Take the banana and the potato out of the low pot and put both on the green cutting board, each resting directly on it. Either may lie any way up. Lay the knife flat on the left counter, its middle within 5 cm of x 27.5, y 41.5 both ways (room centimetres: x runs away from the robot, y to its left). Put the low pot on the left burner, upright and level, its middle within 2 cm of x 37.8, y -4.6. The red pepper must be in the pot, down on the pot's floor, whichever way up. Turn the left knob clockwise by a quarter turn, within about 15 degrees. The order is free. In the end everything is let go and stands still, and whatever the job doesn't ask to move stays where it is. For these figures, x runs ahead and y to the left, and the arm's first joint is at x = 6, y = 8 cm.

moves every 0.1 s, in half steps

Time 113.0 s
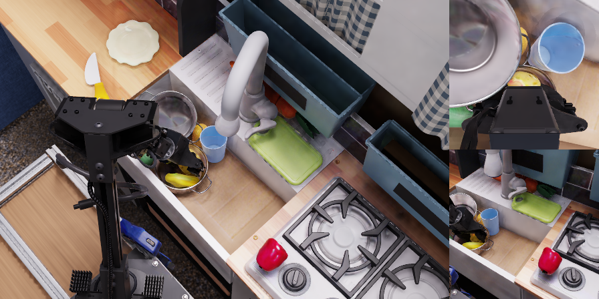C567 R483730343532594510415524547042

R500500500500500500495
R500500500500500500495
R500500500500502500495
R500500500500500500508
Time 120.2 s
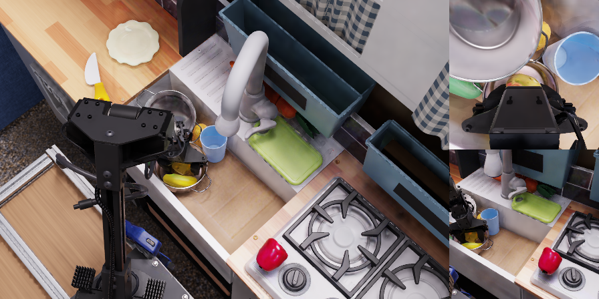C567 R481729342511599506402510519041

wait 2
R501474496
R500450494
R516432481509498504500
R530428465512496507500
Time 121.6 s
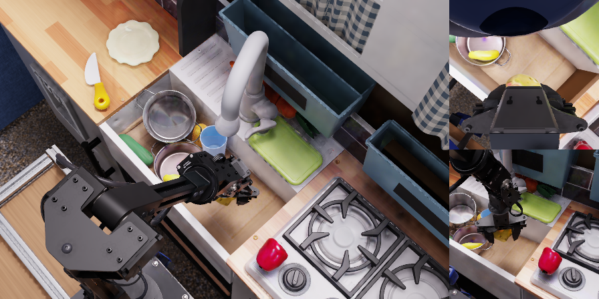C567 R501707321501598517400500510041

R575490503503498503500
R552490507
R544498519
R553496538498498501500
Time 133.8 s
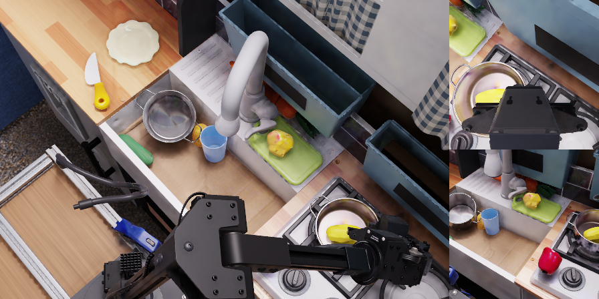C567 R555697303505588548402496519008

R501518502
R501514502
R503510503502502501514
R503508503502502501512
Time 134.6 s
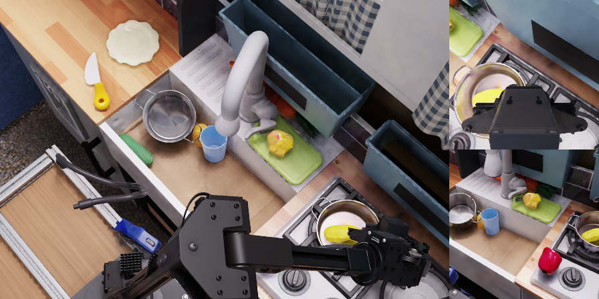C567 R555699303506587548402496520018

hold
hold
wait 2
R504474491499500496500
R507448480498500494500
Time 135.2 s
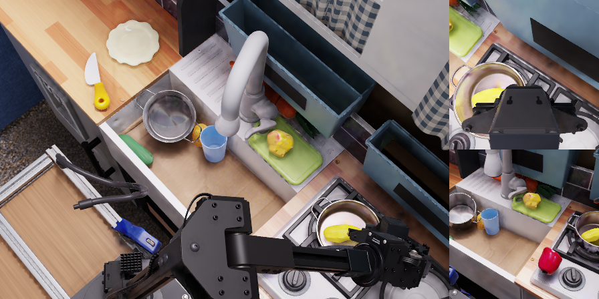C567 R555699302505587549402494520018

R495446474496508499521
R488452476493516504521
R486468493491522506512
R489484507489528505500
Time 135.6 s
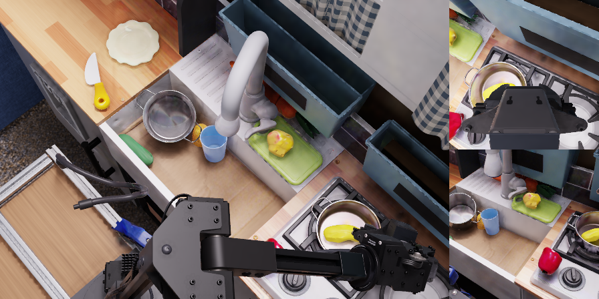C567 R555691299510589545407492536038

R488490509489528505500
R484494510489528507500
R485494506487530507500
R487494505487528505500
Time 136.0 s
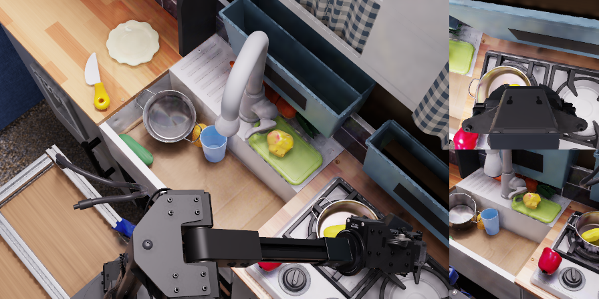C567 R553691300513593535420489558038

R487496507489528505500
R486498508489528507500
R487496505489528507500
R487498505489528507500
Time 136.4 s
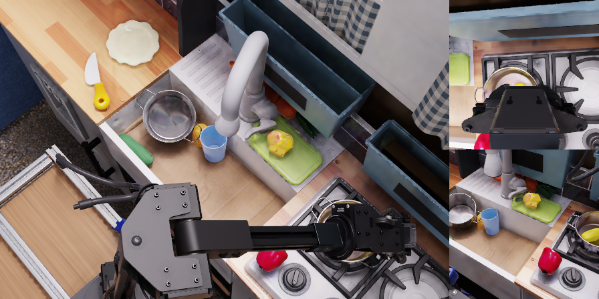C567 R551691300514596526437488577038

R485500506487528507500
R483500505488528509500
R489502507487528507500
R496504507487530507500
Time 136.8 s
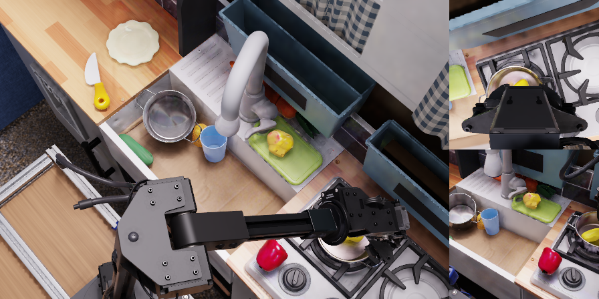C567 R549693301513598515459491591038

R494506508487528507500
R489504507487528507500
R487504505488528509500
R486504504488528509500
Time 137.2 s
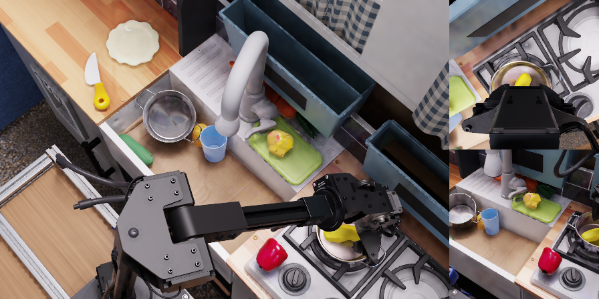C567 R546694301508600506483496598038

R491506504488528509500
R493506504487528507500
R491506504487530507500
R489506505487530507500
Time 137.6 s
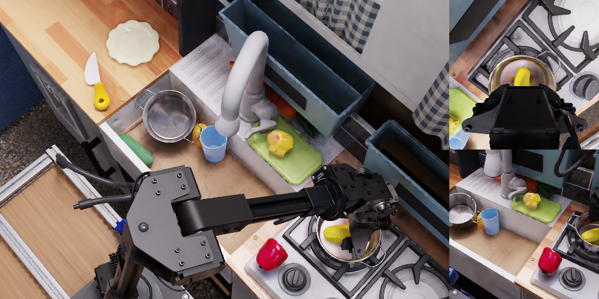C567 R544696302501600498507502600038

R495508503493514504500
R498510501
R498512499
R495512497
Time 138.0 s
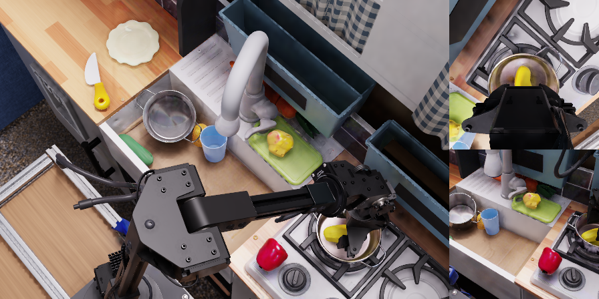C567 R544697302500600497511503599038

R498506501
hold
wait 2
R498514494
R501524489496500501500
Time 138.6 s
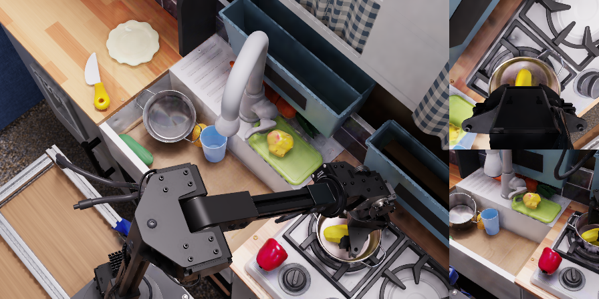C567 R544699302501600496511504599038

R499526490
R499520496
R498510499500500500495
R497504497500500500495
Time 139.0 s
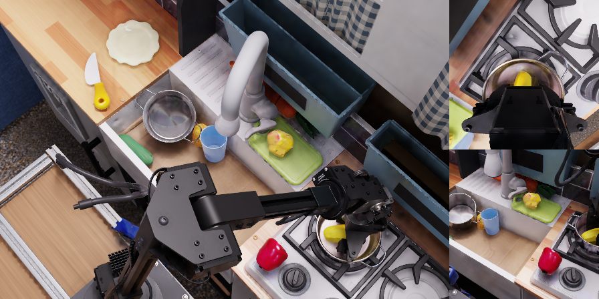C567 R544702302500600496510504599036

R499500496498500501494
R499500498498500501494
R499500496500500500494
R499500498500500500494
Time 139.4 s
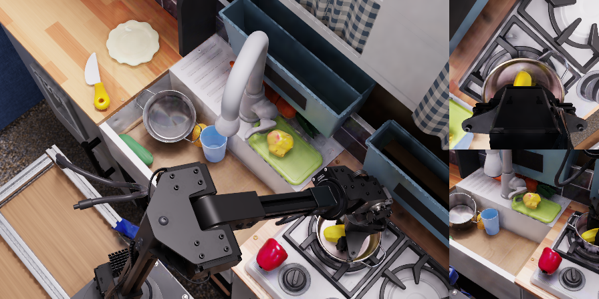C567 R544702302500600496510504599029

R500498500500500500494
R499498498500500500494
R499500498500500500495
R500500500500500500495
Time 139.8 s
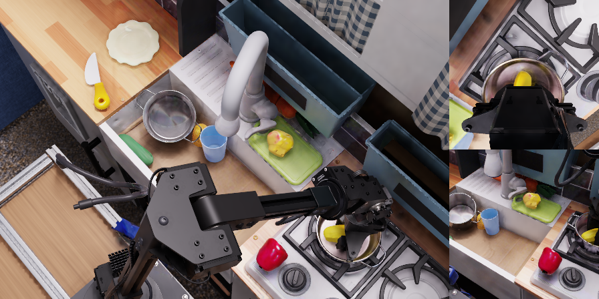C567 R544702302500600496510504599027

R502474508501500498507
R504448515503500495500
R501436512
R498426509
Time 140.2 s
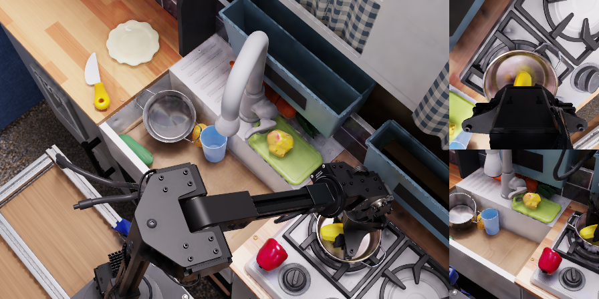C567 R542696301497600494511506599027

R503450510503500495500
R504476509505500495500
R502492506
R502492506
R502492506
R503492505
R503492503
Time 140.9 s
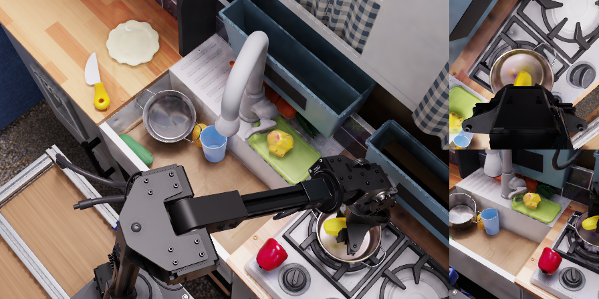C567 R542692302499600495511505599027

R501494504
R503496503
hold
hold
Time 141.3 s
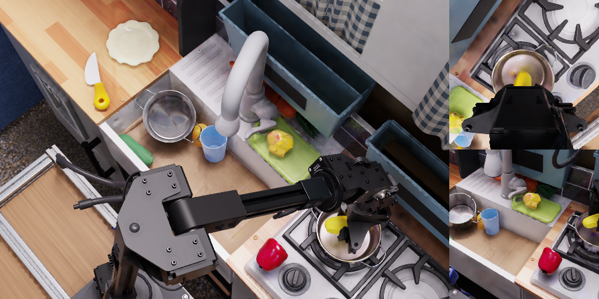C567 R543692302500600495510505599027

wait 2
R485500529505496497500
R473502555513492493500
R471500555513492495500
R468512552509492494500
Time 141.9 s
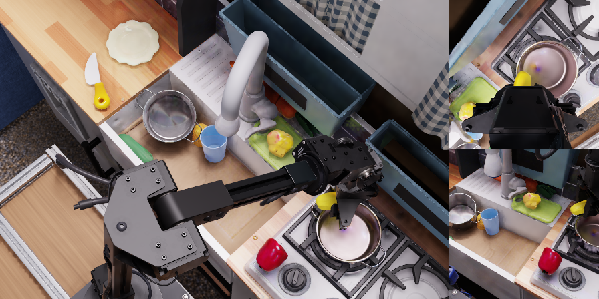C567 R540690312506600503506497600027

R470520558510492489500
R465522565508488492500
R475516540505494497500
R480530534506494498500
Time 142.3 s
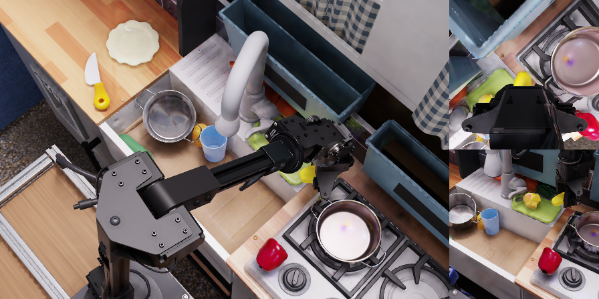C567 R535693323513599510499491600027

R481546538506494498500
R479550537504494501500
R477548531501494504500
R486534516
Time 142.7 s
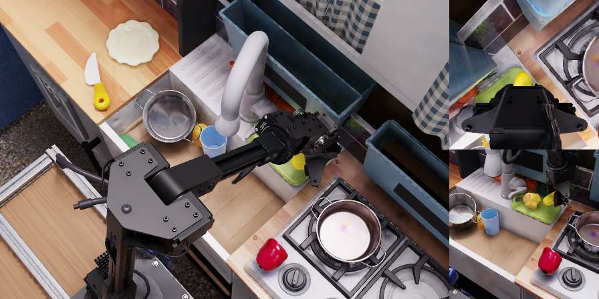C567 R533698331515598515494486599027

R495528512503500503500
R502530514504500501500
R503530512502500501500
R501526510502498501500
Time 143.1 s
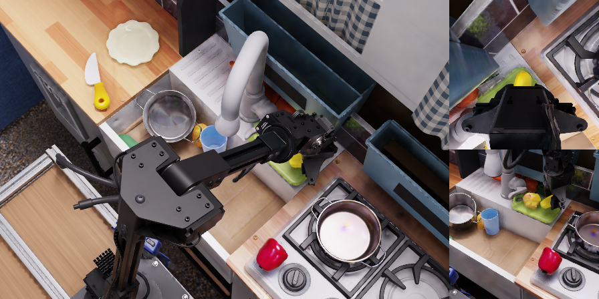C567 R533703333514598517495483598027

R500522508
R500518506501500502500
R499520504
R501520504
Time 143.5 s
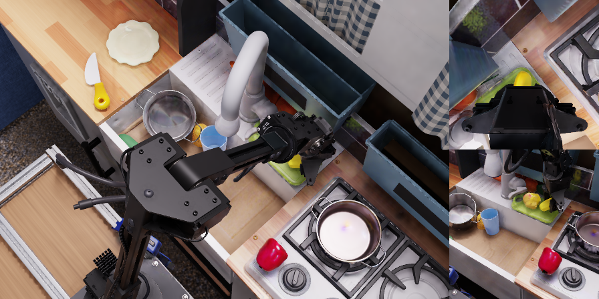C567 R533706334513598517495483598027

R501520504501502502500
R501514502501502502514
R501510502501500502510
R500506500
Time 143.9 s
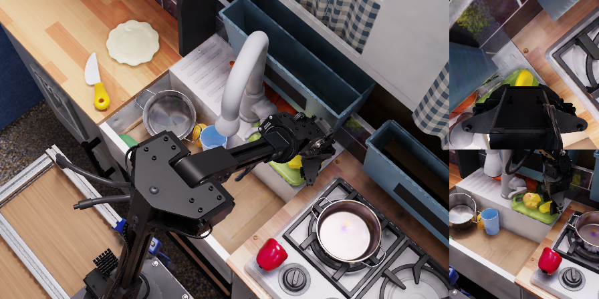C567 R533707335512598518495482598038

R500506500
R500508500
R499508498
R500506500
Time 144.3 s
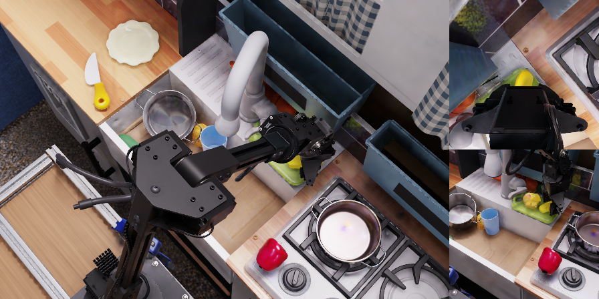C567 R533707335512598518495483598038

hold
hold
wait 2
R498480486498500499500
R492462471
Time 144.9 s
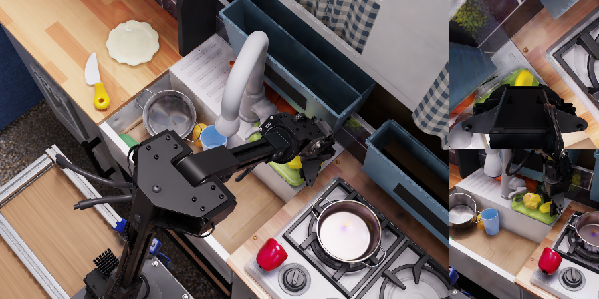C567 R533707335512598518495482598038

R486450462494494500500
R485440458494488500500
R478454448488480501500
R476466440482474501500
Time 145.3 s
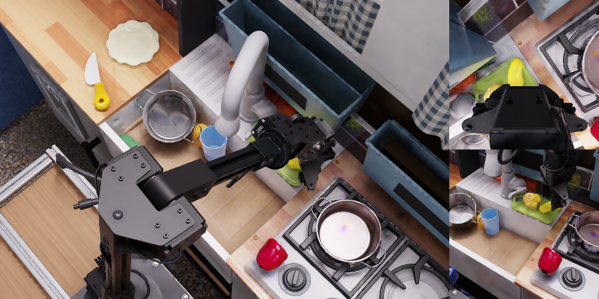C567 R529697328510598515483487598038

R474478439480470501500
R474482439482472503500
R473486437480474503515
R475488436480472501515
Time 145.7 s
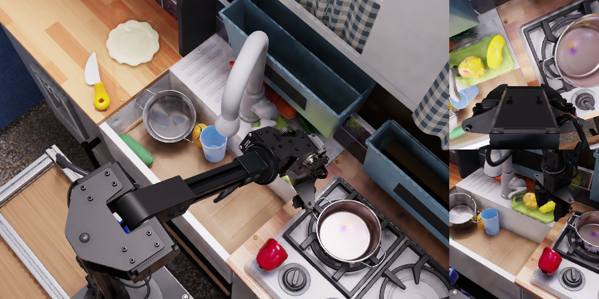C567 R525694317507600504462499592047

R473496435482470501509
R473500435482472503500
R475504434482472501500
R478506440484474500500
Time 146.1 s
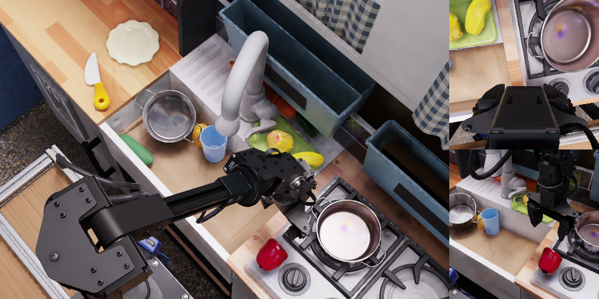C567 R520694306506600494442509581052

R483504459488484501500
R487504466490488501500
R487504466489486499500
R486504464490490501500
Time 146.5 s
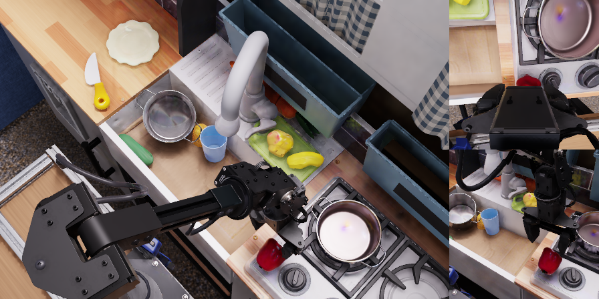C567 R517695300506599488434513574052

R490502471492490500500
R491502475494492500500
R494500485496496499500
R497504488
